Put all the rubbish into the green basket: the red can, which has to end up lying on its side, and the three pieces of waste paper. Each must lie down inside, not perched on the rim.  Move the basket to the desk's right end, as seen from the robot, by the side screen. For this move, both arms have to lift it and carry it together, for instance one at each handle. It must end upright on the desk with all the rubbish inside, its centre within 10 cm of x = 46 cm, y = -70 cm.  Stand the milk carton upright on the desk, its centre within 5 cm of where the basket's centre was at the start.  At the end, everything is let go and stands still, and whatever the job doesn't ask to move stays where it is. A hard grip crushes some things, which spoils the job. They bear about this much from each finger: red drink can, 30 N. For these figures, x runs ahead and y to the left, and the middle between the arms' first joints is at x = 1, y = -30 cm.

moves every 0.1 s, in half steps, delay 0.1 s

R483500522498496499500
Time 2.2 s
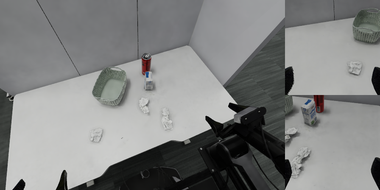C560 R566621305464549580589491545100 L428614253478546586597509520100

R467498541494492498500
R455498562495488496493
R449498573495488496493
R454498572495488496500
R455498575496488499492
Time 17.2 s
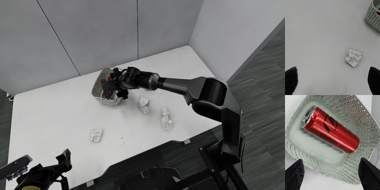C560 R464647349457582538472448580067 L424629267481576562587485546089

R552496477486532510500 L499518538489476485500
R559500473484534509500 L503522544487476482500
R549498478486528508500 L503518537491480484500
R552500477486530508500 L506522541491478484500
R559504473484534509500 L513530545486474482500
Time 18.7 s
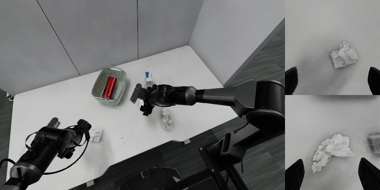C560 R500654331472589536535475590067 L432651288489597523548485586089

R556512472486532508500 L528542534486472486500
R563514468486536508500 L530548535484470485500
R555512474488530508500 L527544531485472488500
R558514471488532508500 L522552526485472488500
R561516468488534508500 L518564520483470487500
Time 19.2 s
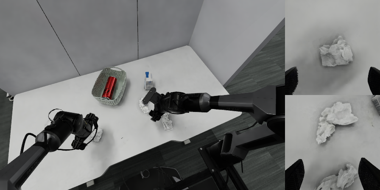C560 R512657325475591533553484583067 L437660294494599511531492595089

R556514472489532507500 L514558514485472490500
R556514472489532507500 L509534510492482493500
R554514471489532507500 L502512507497490497500
R554514471489532507500 L498500506
R535510481492522505500 L498500506
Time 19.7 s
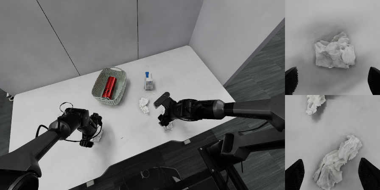C560 R525661317478593531571493570067 L440669296498600502519499598089

R530508483494518504500 L499500504
R527506485494516504500 L499500504
R527508485494518504500
R524506488494516504500
R519506488494514504500
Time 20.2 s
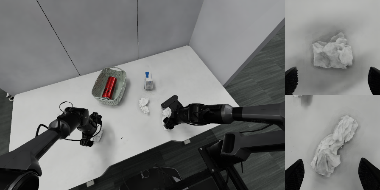C560 R531663314480593530579497562067 L440669297498600502517498598089

R519504490497512503500
R516504491497512503500
R518504492495514502500
R515504493497512501500
R513502494497508501500
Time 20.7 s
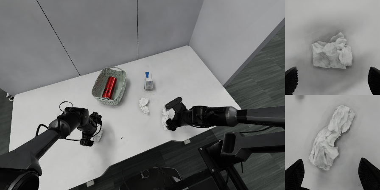C560 R534664312480594529583500556067 L440669297498600502517498599089

R508500497497506501500
R504500500
hold
hold
R504500500
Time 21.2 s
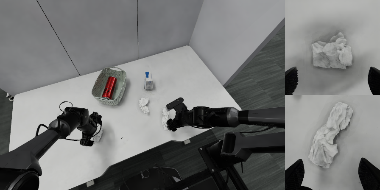C560 R534664311480594529584501555067 L440669297498600502517498599089

hold
hold
hold
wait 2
L497522501
L496542500
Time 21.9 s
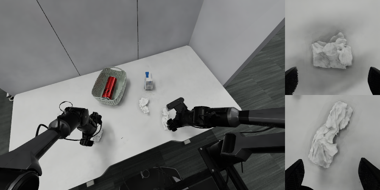C560 R535664311480594529584502554067 L440669297498600502517498599089

L496556500
L495560496498504499500
L495552492497504501495
L495544490497504501495
L497528490497504501495
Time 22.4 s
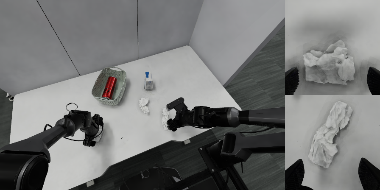C560 R535664311480594529584502554067 L439679298499600502516498599086

L497516490498504499495
L498508489497504501495
L498506489497504501495
L499506487497502501495
L500506487497504501495
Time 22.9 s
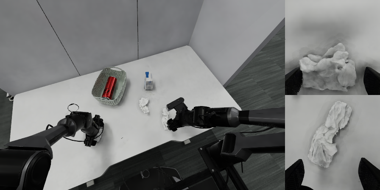C560 R535664311480594529584501554067 L439681299499600502516498599078

L499504491497502501495
L500502496500502500495
L499500497500502500495
L501500498500502500495
L500500500500502500495
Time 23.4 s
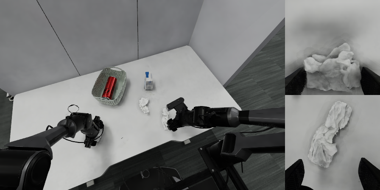C560 R535664311480594529584501554067 L439681297499600501517499599069

L499500502500500500495
L501500503502500501495
L501500503502500501495
L499500502502500501495
L499482502502500501507
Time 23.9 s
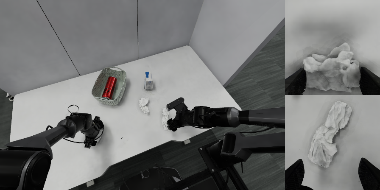C560 R535664311480594529584501554067 L439681297499600501517499598066

L499462502
L500434500
L500412500
L500432500
L502460501
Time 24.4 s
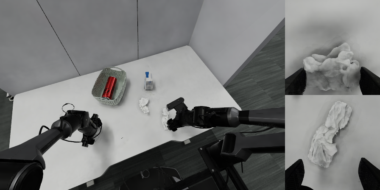C560 R535664311480594529584501554067 L439673297498600503517497598066

L503482499
L502486501
L504486501
L501486503
L503490503
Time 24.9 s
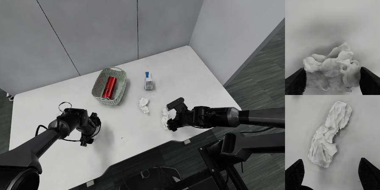C560 R535664311480594529584501554067 L439670297498600502517498598066

L502494501
hold
hold
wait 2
L509486521501500496500
L519472541504500495500
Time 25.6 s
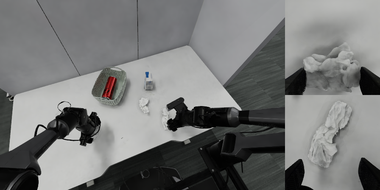C560 R535664311480594529584501554067 L439669298498600503517498598066

L529456564507500492500
L538450576507498488500
L542446586508498486500
L545444592508498486500
L543452585508500486500
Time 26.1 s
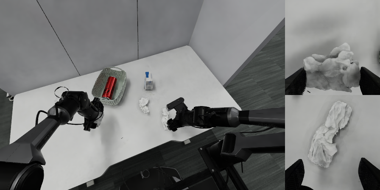C560 R535664311480594529584501554067 L445657314505599510516489598066

L538462574505500487500
L535470567504500489500
L533480570504500489500
L534488575505498487500
L532494574505498487500
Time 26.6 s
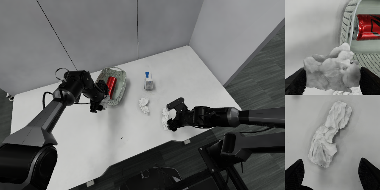C560 R535664311480594529584501554067 L453649331513598516515482597066

L531504576505500487500
L531514578507500488500
L529518577507500488500
L529524577507500488500
L529528577508500486500
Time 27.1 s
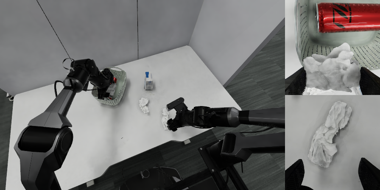C560 R535664311480594529584501554067 L459649347522595522513475596066

L525530576509498486500
L524540573509498486500
L520546572509498486500
L518546567509498486500
L510536547506500489500
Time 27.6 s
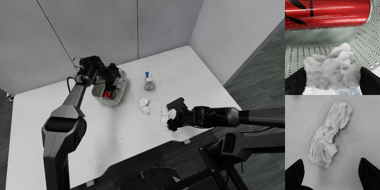C560 R535664311480594529584501554067 L465656362530591527510468594066

L504536529504500491500
L499536519503498493500
L498536516502498494500
L500536517
L499534515501498496500
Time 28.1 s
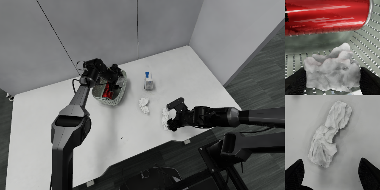C560 R535664311480594529584501554067 L467663367535589529509466594066

L499526515
L497520514504498495500
L496518516504498495500
L496520516504498495500
L495522513
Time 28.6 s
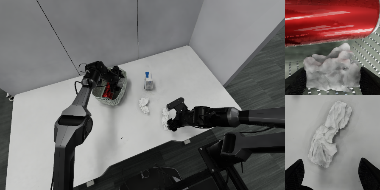C560 R535664311480594529584501554067 L468668368537588529509466594066

L496514511501498496514
L496508509503498499512
L495504509503498499506
L493504506
L493504506
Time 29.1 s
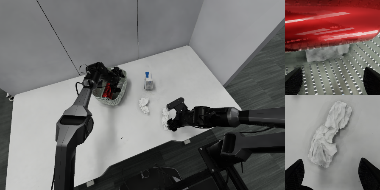C560 R535664311480594529584501554067 L468670369538588529509466593077

L494504504
L494504504
L494504504
L497504501
L499504497
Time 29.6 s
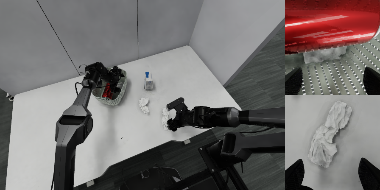C560 R535664311480594529584501554067 L468669370538587530508464593077

hold
hold
hold
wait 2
L489472494
L476448489
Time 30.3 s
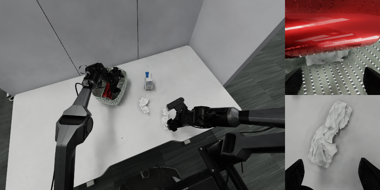C560 R535664311480594529584501554067 L467670369538588530508465593077

L472426479504510506500
L470414472508520514500
L489424462509532521500
L506438455510538525500
L524456453508540529500
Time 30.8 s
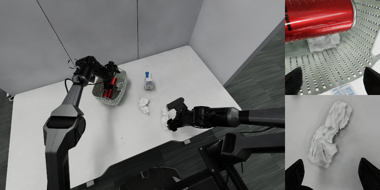C560 R535664311480594529584501554067 L463655366536588531519460590077

L542466452508542529500
L550476453508544529500
L554482454508544529500
L552490458508544529494
L553496460508542529494
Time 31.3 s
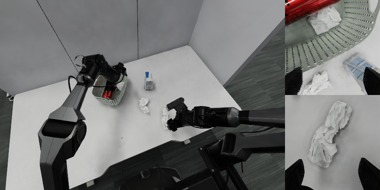C560 R535664311480594529584501554067 L472649357529592527551461577076

L553506462509542527493
L553510462511542528500
L553516462511542528500
L551516461513544528500
L551516461514544526500
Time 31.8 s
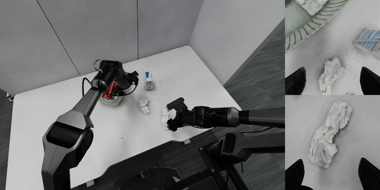C560 R535664311480594529584501554067 L483651348521595525577469556069

L548518463514544526500
L548522465514542525500
L545524466514544525500
L541528471514542525500
L534528477513538522500
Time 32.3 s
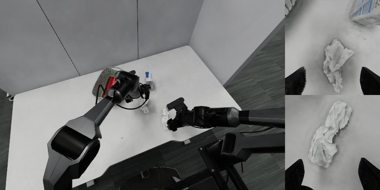C560 R535664311480594529584501554067 L493657339513596526594479527069

L525524486513530518500
L517522496510524512500
L510520502508518512500
L507520505507516509500
L506524502505514508500
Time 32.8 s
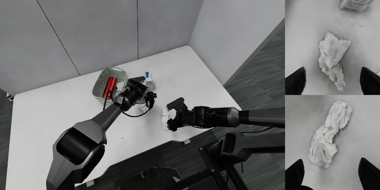C560 R535664311480594529584501554067 L498661336510595530599487508069

L504526501505514510500
L506526502505512510500
L506524500505512508500
L506522500503510508500
L504516500502508505500
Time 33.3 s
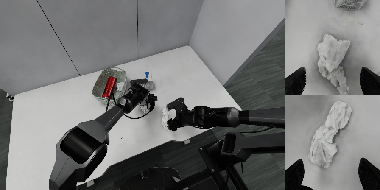C560 R535664311480594529584501554067 L498665336509594532600491501069

L502510501500506504500
L502508501
L502506501
L502506501
L502504501
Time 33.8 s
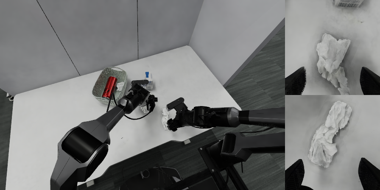C560 R535664311480594529584501554067 L498666336508594532600492499069

hold
hold
hold
hold
hold
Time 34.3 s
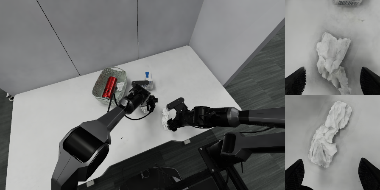C560 R535664311480594529584501554067 L499667336507594532600493498069

hold
hold
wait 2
L500520506
L500542513500502500500
L500554517
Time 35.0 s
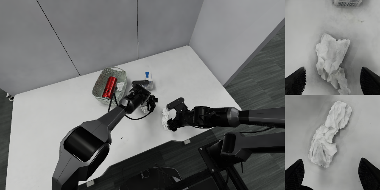C560 R535664311480594529584501554067 L499668337507594532600493497069

L499554521503504499500
L499542521503504499495
L499532521504504500495
L498518516504502500495
L498506512503500499495
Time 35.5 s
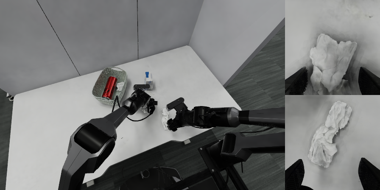C560 R535664311480594529584501554067 L499679338508595531600494495064

L496500509503500499495
L496498509503500499495
L495498507503500499495
L495498507503500499495
L496498505501498498495
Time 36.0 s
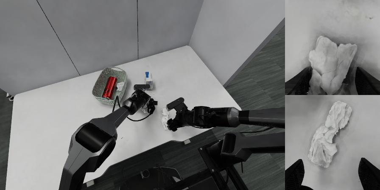C560 R535664311480594529584501554067 L500679339508594532600494494055

L497500503500500500495
L500500500500500500495
L500500500500500500495
L500500500500500500495
L500500500500500500495
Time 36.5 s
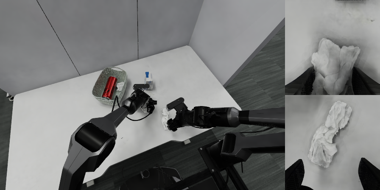C560 R535664311480594529584501554067 L499679340508594533600493494047

L501500498500500500495
L501500498500500500495
L500500500500500500495
L500500500500500500507
L500482500
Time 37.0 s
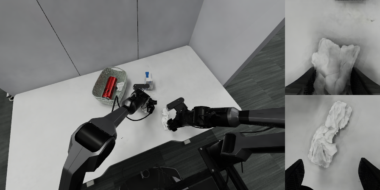C560 R535664311480594529584501554067 L499679340508594533600493494043

L500462500
L498434499
L501408498
L501430498
L501460496
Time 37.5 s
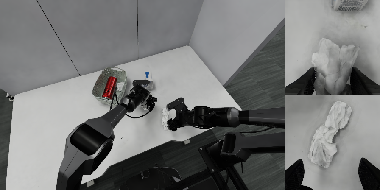C560 R535664311480594529584501554067 L499670341507594534600494494043

L500488494
L500496494
L502496494
L501496496
L503494499
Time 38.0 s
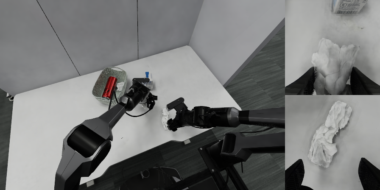C560 R535664311480594529584501554067 L498667340507594533600494494043

L502494501
L502496501
hold
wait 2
L487486517505506498500
L473472532510514497500
